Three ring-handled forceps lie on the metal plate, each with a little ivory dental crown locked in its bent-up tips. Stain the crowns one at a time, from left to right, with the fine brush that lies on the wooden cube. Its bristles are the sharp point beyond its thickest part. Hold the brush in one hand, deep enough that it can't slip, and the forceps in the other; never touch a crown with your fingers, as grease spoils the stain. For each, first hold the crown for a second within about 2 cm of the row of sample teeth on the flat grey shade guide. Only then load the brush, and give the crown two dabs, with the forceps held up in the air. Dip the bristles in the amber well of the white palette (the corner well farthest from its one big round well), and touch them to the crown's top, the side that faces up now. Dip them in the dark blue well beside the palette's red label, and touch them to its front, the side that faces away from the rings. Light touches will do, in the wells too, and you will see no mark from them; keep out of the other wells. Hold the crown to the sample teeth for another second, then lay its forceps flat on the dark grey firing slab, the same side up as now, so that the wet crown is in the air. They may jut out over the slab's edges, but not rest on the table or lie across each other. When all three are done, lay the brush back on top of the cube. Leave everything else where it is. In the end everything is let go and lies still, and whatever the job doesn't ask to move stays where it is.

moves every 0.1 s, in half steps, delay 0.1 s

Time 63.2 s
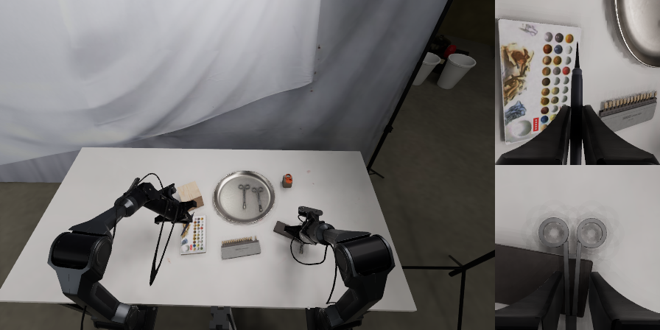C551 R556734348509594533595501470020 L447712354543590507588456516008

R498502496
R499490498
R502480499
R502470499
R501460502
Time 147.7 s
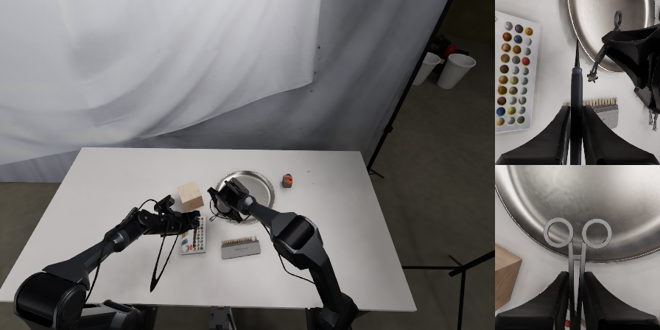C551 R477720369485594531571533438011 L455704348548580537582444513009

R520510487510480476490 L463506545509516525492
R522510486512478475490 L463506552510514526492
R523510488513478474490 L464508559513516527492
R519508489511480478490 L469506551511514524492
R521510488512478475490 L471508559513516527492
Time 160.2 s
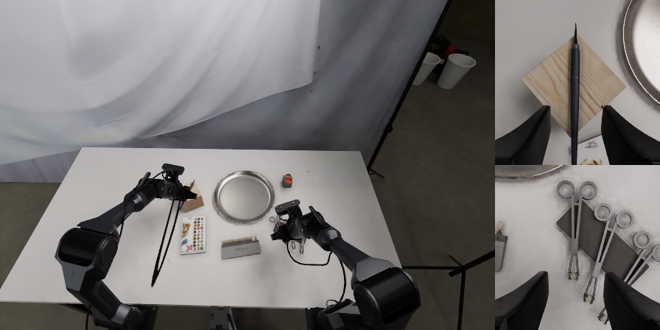C551 R537714343490594532595500530044 L439704379514587548596499472042

L493442488510498497500
L496458500511498499500
L498466508511498499500
L499468510510498497500
L501466511511500496500
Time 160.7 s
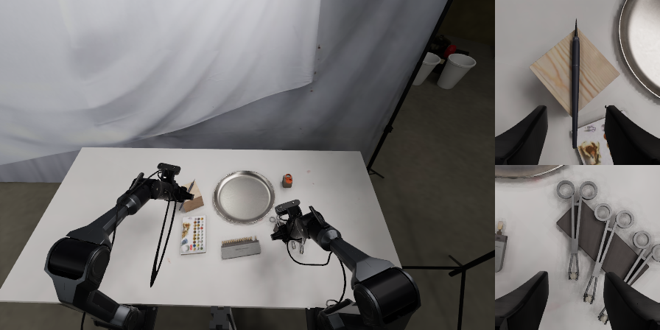C551 R537714343490594532595500530044 L438701376514587547596500472044

L501466511511500496500
L501470511510500497500
L503476510508500498500
L503484510508500498500
L502490508
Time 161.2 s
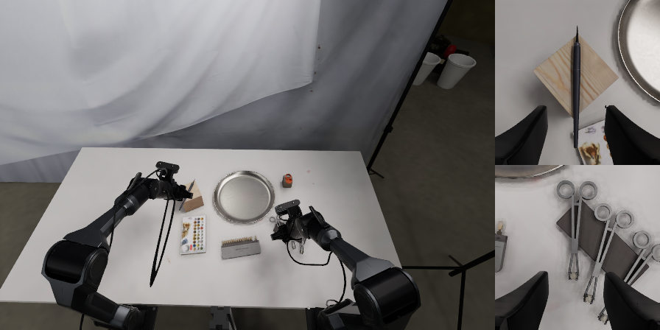C551 R537714343490594532595500530044 L437698377514585551596500472044

L503494505
hold
hold
hold
hold
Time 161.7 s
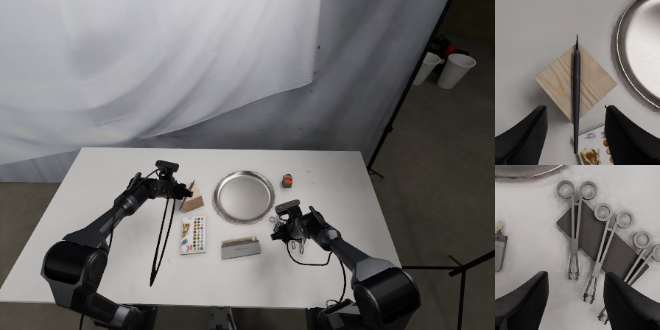C551 R537714343490594532595500530044 L438697378515584552596500472044

hold
hold
hold
hold
hold
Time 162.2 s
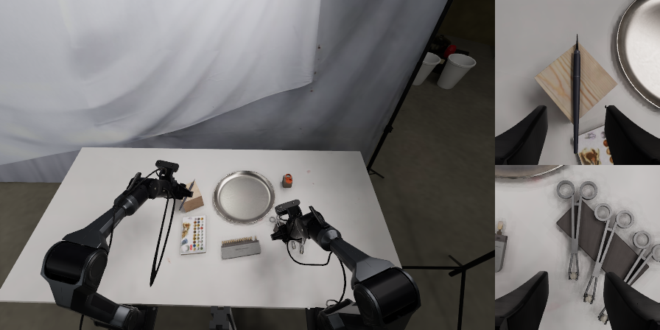C551 R537714343490594532595500530044 L438697378515584552596500472044

hold
hold
hold
hold
hold
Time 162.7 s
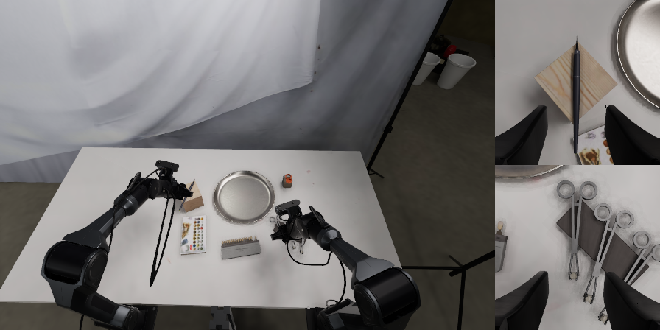C551 R537714343490594532595500530044 L438697378515584552596500472044

done
